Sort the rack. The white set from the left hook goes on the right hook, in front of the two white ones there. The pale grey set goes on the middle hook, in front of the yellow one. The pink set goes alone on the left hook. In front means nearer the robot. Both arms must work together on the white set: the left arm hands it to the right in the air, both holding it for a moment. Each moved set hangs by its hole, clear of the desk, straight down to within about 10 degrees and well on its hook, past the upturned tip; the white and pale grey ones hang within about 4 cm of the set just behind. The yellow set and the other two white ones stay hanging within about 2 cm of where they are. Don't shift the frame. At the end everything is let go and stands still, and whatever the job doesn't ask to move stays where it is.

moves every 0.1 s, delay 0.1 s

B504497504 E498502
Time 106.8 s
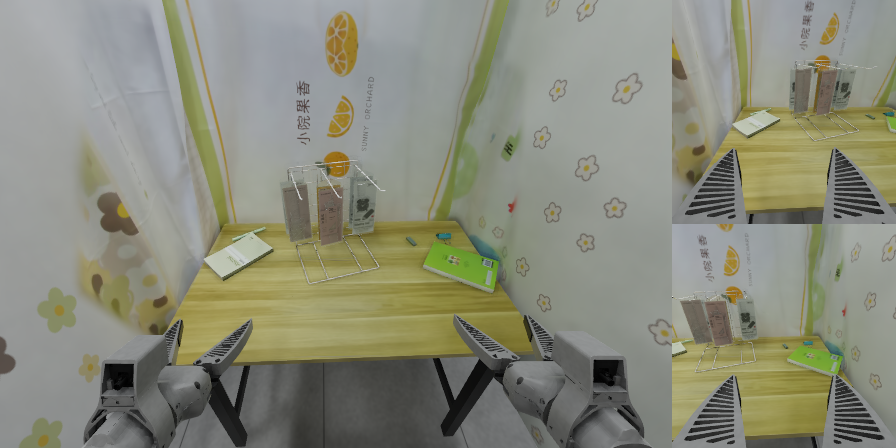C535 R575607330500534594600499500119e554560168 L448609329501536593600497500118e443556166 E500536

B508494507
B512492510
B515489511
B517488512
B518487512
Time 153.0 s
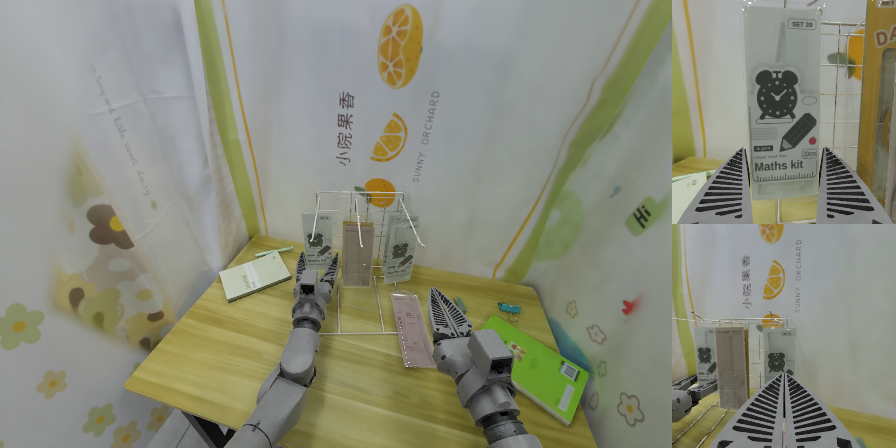C536 R554618353488500599599499512000e568591188 L488642409507500600600498493097e443608257 E500536

L503500497
L503499499
L503499499
L503500499
L503500499
L502500499
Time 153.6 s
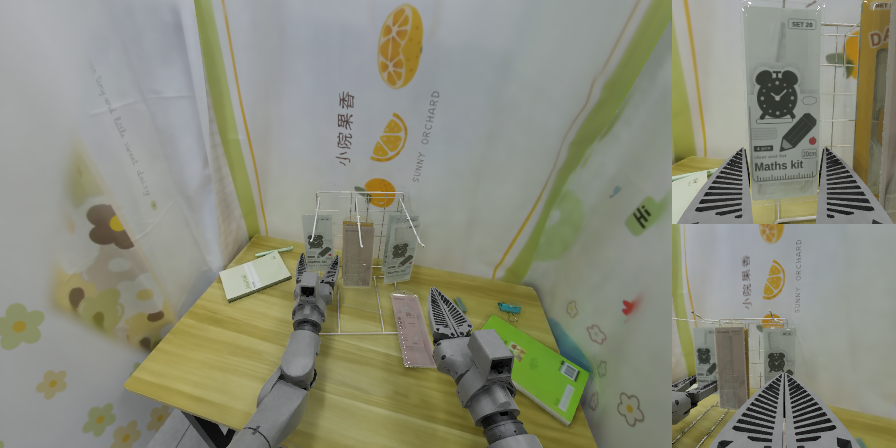C536 R554618353488500599599499512000e568591188 L488642408508500600600499492097e443608256 E500536

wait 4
L499500501
L498500501
L498500499501500500500
L499500497
L499500494
L499500492
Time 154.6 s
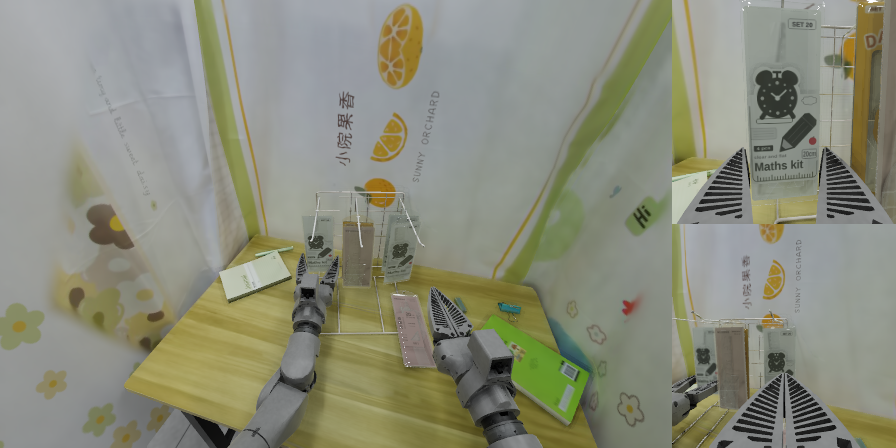C536 R554618353488500599599499512000e568591188 L488642407508498600600499492097e443608255 E500536

L499501490
L500502489
L500502489501500500500
L499501489
L499501489
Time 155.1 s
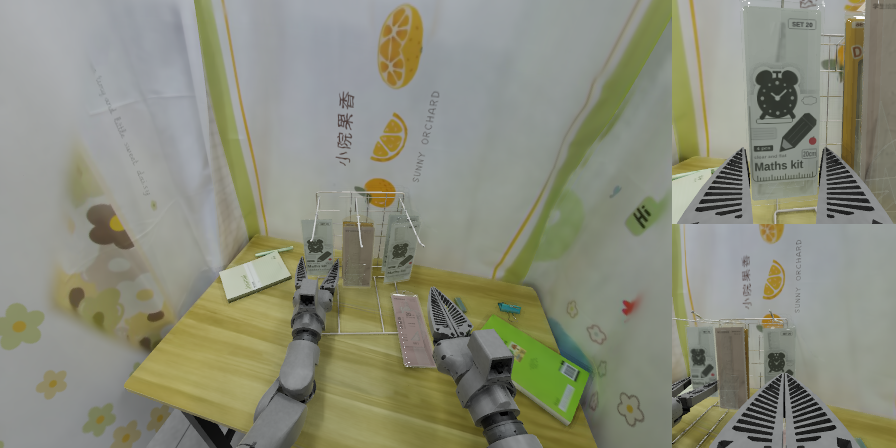C536 R554618353488500599599499512000e568591188 L488641402508497600600499492097e442608251 E500536

L499500488
L500501493
L500502494
L500501494
L499501493
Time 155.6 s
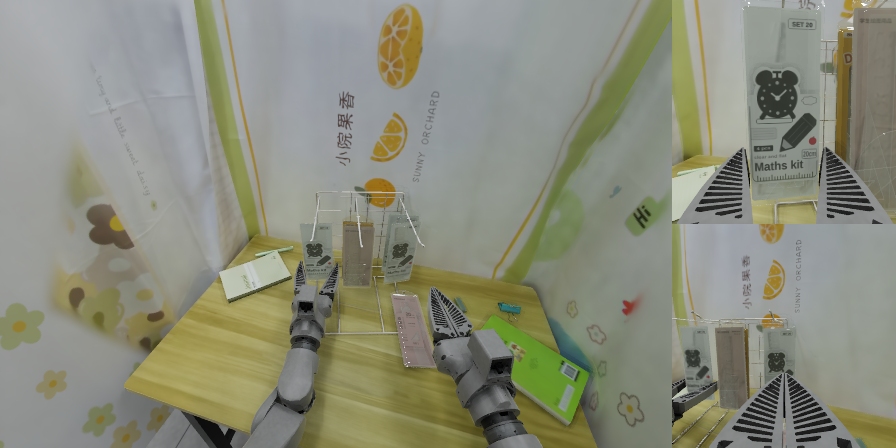C536 R554618353488500599599499512000e568591188 L488641398508497600600499492097e442609247 E500536

L499501496
L500501496
L500501495
L500501494
L499501495
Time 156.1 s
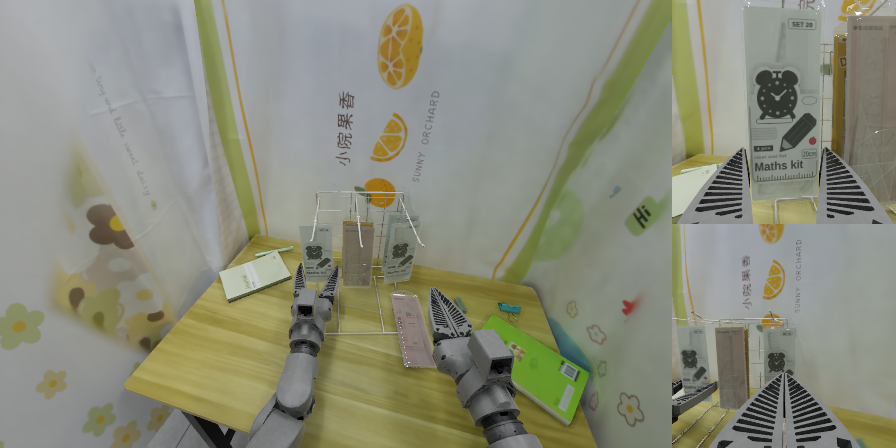C536 R554618353488500599599499512000e568591188 L488641395508497600600499492097e441609245 E500536

L499501497
hold
hold
hold
hold
hold
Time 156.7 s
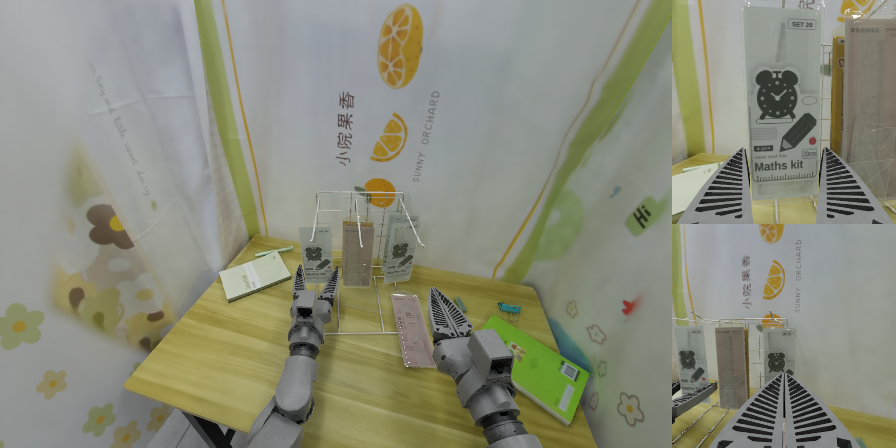C536 R554618353488500599599499512000e568591188 L488641395508497600600499492097e441609243 E500536

hold
L500501501
hold
L500501498
L500500496
L500499493
L500499490
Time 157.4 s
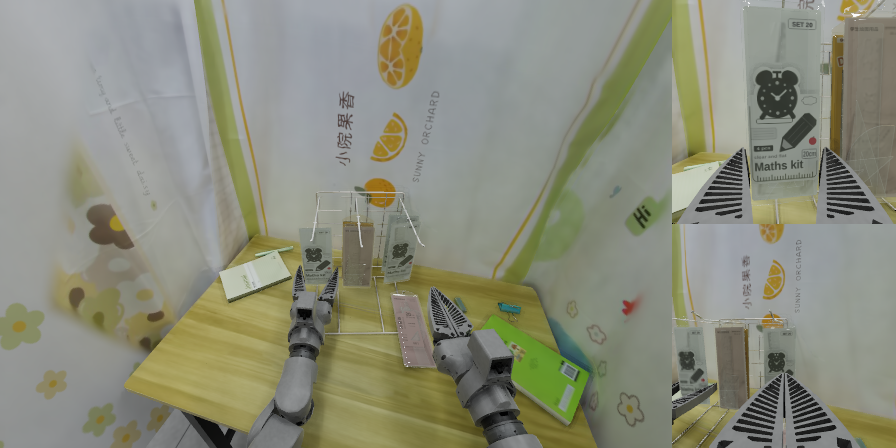C536 R554618353488500599599499512000e568591188 L487641393508497600600499492097e440609242 E500536

L501500488
L501501487
L500501488
L500500488
L500500487
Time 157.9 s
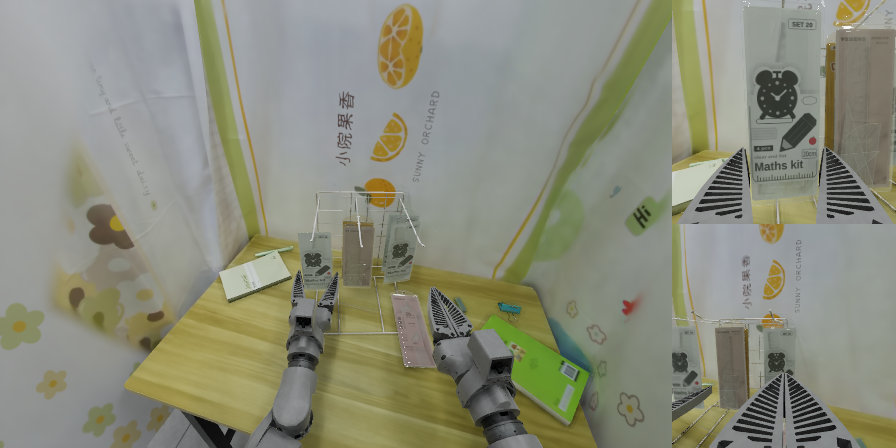C536 R554618353488500599599499512000e568591188 L487641388508497600600499492097e440609237 E500536

L500500487
L500500488
L500499490
L500499492
L501499495
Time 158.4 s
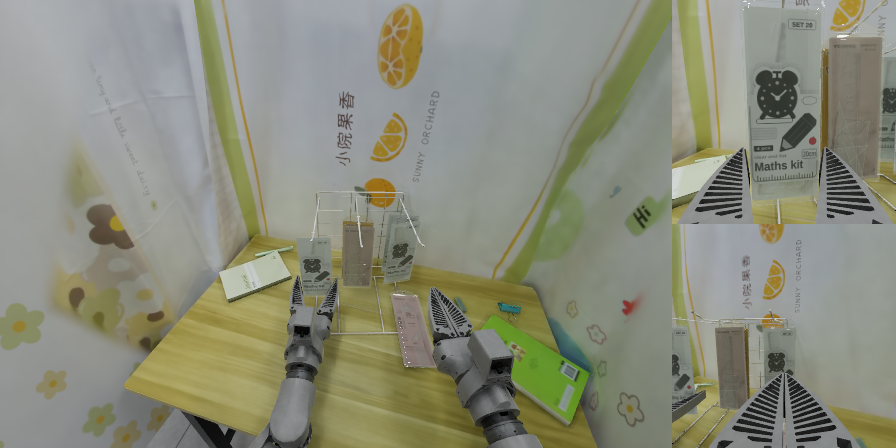C536 R554618353488500599599499512000e568591188 L487641383508498600600499492096e439609233 E500536

L501499496
L501499495
L500499494
L500499493
L500499495
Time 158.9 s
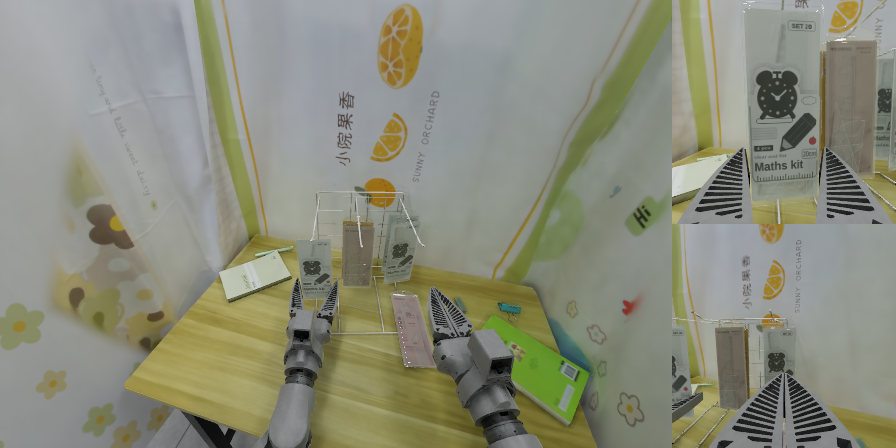C536 R554618353488500599599499512000e568591188 L487641380508498600600499492096e438609231 E500536

L501499498
hold
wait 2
R500500501500500500540 L500498500
R500500500500500500540 L500498501
R500500500500500500540 L500499500
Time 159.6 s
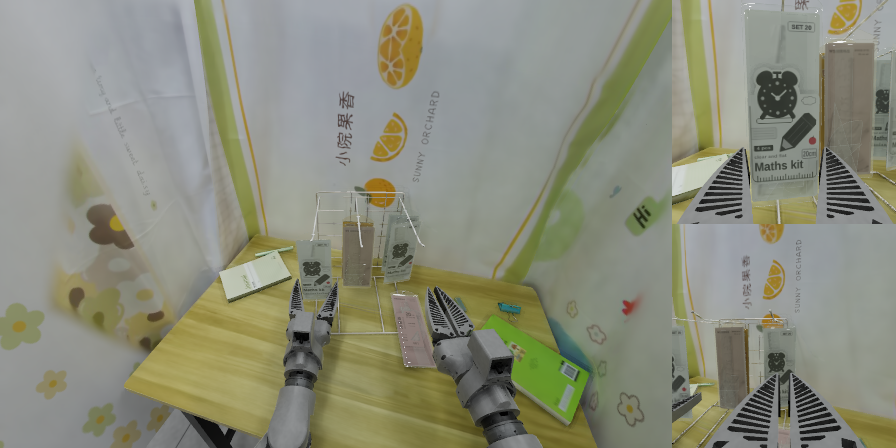C536 R554618353488500599599499512033e568591188 L487641380508497600600499492096e438608230 E500536

R500500500500500500540 L500500498
R500500500500500500540 L500500496
R500500501500500500540 L500500495
R500500500500500500531 L500500492
R500500500500500500517 L500500489
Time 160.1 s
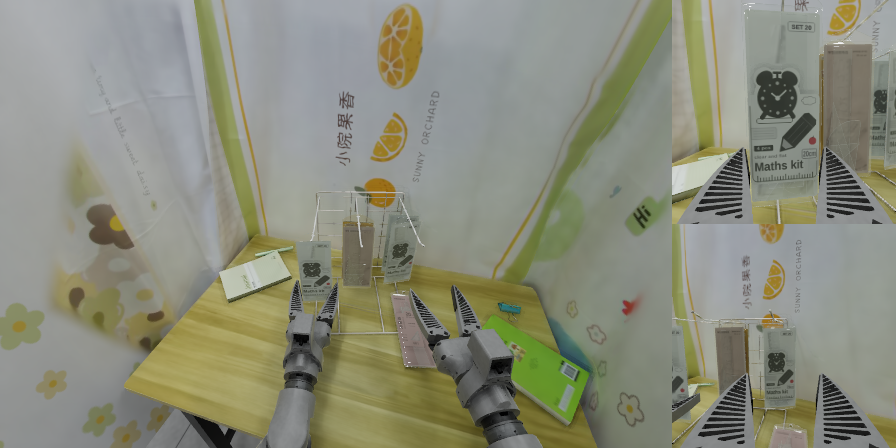C536 R554618353488500599599499512099e568591188 L487641378508497600600499492096e438608229 E500536

R500500500500500500506 L500498488
L499496489
L499495489
L500497489
L500497489
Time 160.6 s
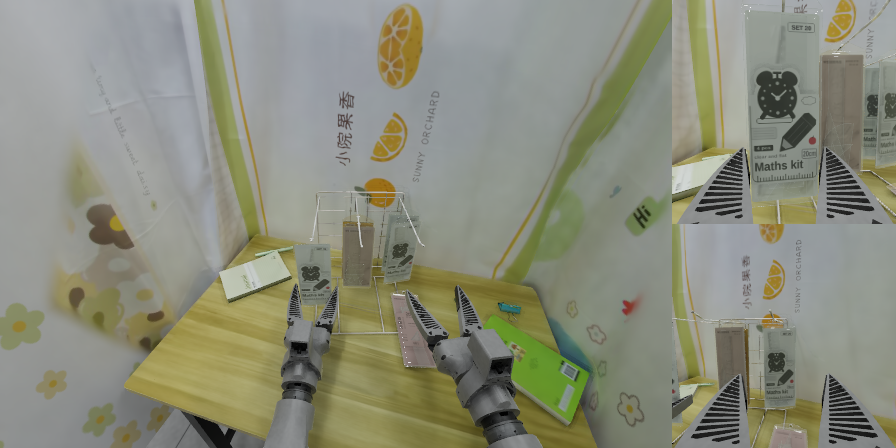C536 R554618353488500599599499512104e568591187 L487638373508497600600499492096e437607224 E500536

L500497489
R489492497500498500500 L499496489
R477483493500497500500 L500497489
R481488493 L500499493
R482488493499497500500 L500501491
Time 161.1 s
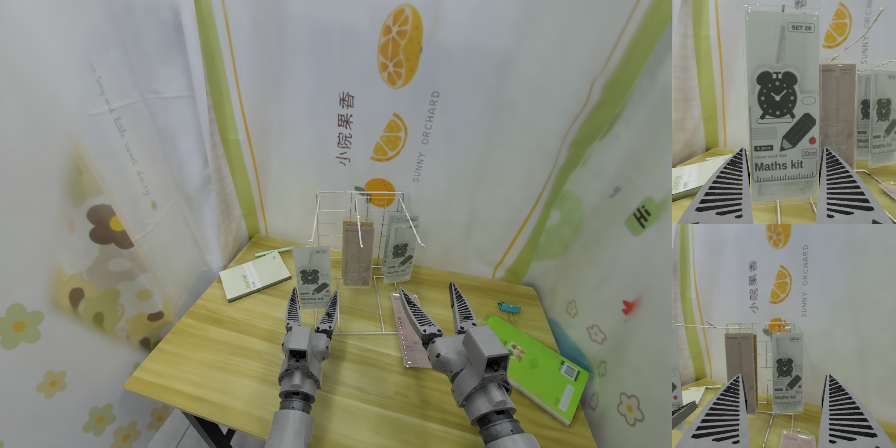C536 R548614352485499599599500515104e568589185 L487636368508497600600499492096e436606219 E500536

R476484492499496500500 L500501489
R469480490500496499500 L500500486
R467484491500497499500 L503500485
R468486493499497500500 L506502484
R469487494 L507503485500499500500
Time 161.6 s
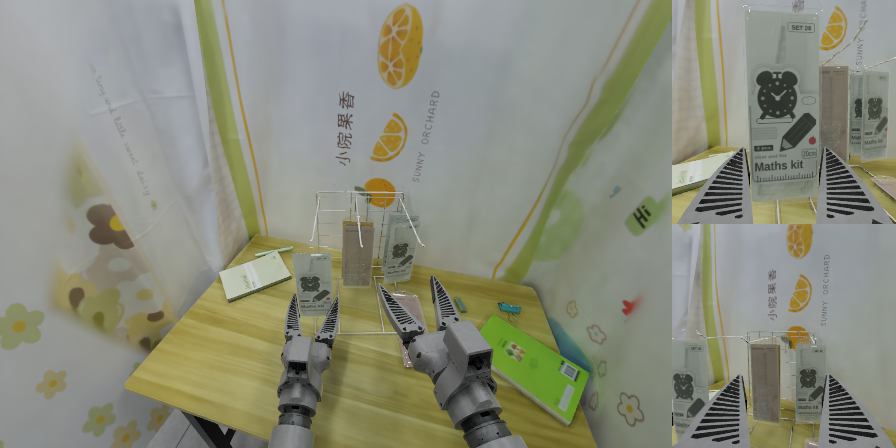C536 R533605348479500598598499521104e566587182 L488636362508497600600499492096e437605215 E500536

R467491496500499500500 L513505488499496500500
R466496498 L519507492499493500500
R466497501 L521508494498492500500
R468499502 L516505498498493499500
R472500503 L511504501499495499500
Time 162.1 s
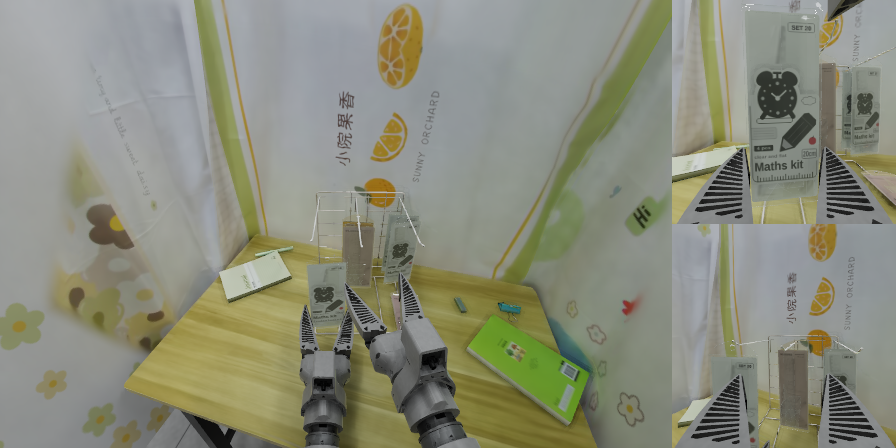C536 R515603346477500597597500523104e561587182 L496639357498499600600499502096e445606214 E500536

R477501503 L507503502499497500500
R481500503 L506502501499498500500
R485500502 L505502501
R488501502 L503502501
R490501502
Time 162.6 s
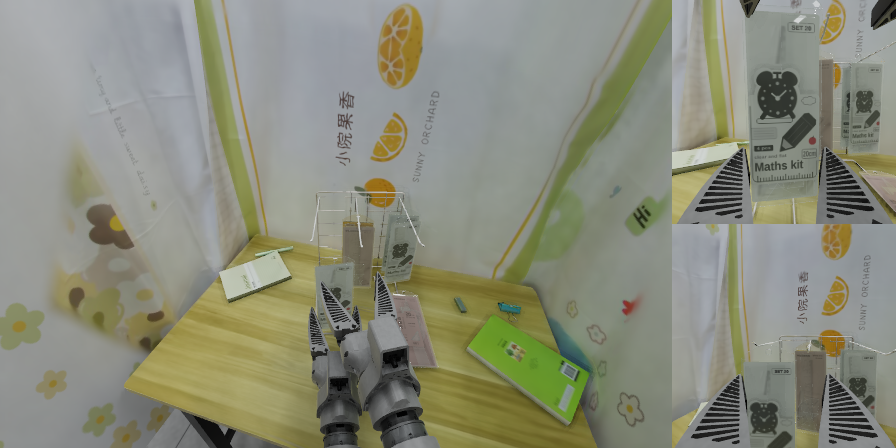C536 R505603346478500597597500522104e555588184 L499640357495500600600499505096e450606216 E500536

R492500502
R494500501
R494501501
R494501501
R494500501
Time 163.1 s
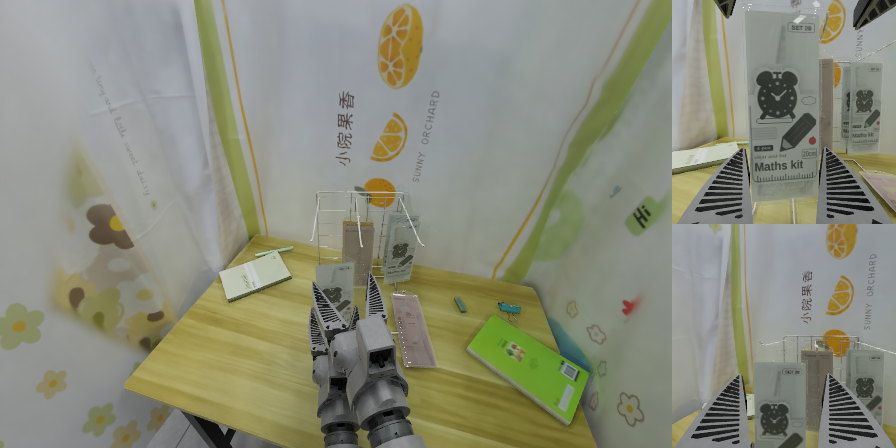C536 R502603347478500597597500522104e553588185 L499640357495500600600499505096e450606216 E500536

R494500501
R497501501
hold
hold
hold
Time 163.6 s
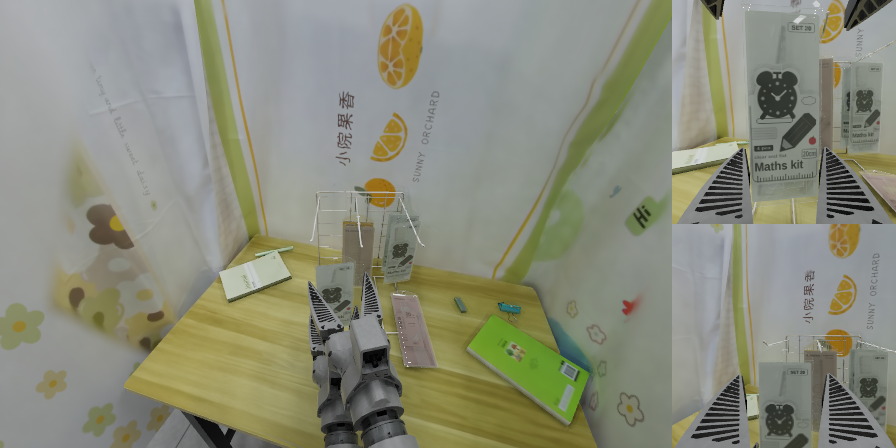C536 R501603347478500598598499522104e552589186 L499640357495500600600499505096e450606216 E500536

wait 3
R498500509
R497500516
R496499517
R497499512
R498500510
R498500509500499500500
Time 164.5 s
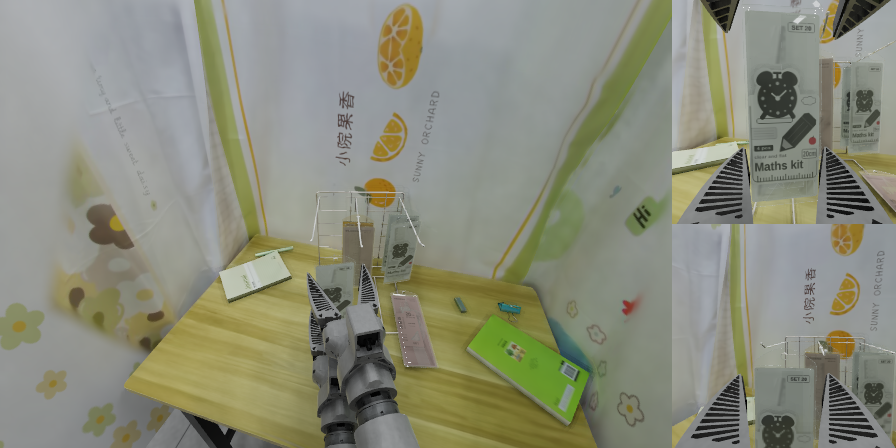C536 R499603353478500598598499522104e550592190 L499640357495500600600499505096e450606216 E500536

R498500508
R499501507
R499501507
R499501507
R499501507
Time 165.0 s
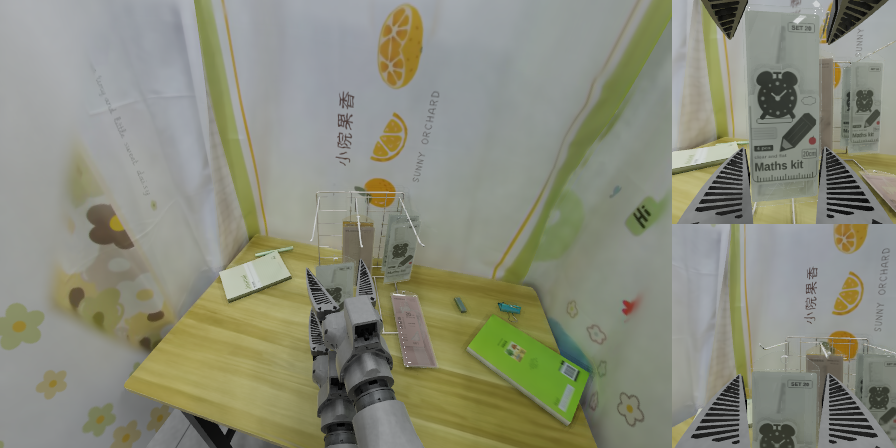C536 R499603356478499597597499522104e549594193 L499640357495500600600499505096e450606216 E500536

R499501504
R499501502
hold
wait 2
R500501500499499500495
R500500500499499500495
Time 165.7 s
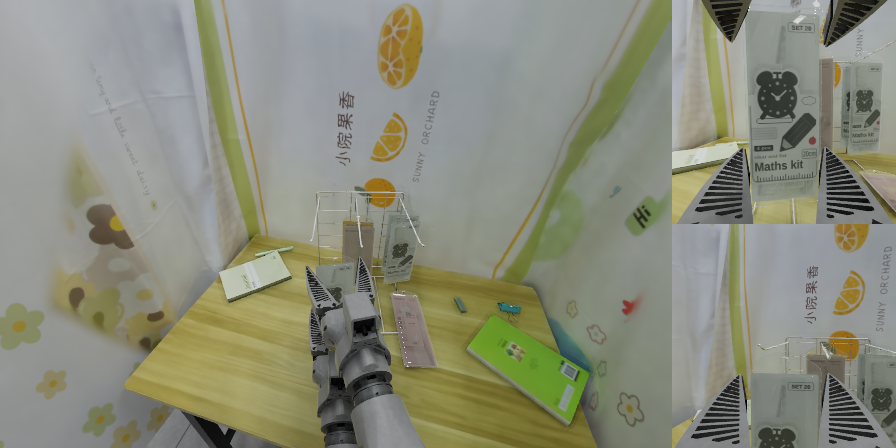C536 R498603357477500597597499523103e548594194 L499640357495500600600499505096e450606216 E500536

R501499500500500500494
R500500500500500500494
R500500500500500500495
R501500500500500500494
R501500500500500500495
